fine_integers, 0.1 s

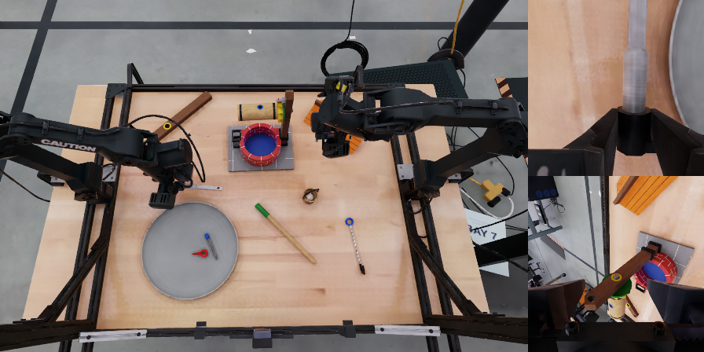R 122 -152 247, 60 36 -72, -76 -2 -65, 79. L 10 221 61, -3 -25 -97, -99 13 -1, 22. Camera -304 6 933, 36 -2 -93, -2 -100 2
12193,-15162,24705,-18204,15496,-3063,7905,971,22145,6086,19427,-22153,2531,2196

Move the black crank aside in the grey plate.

12190,-15171,24685,-18209,15499,-3067,7978,4227,22542,3739,19272,-23067,1930,0
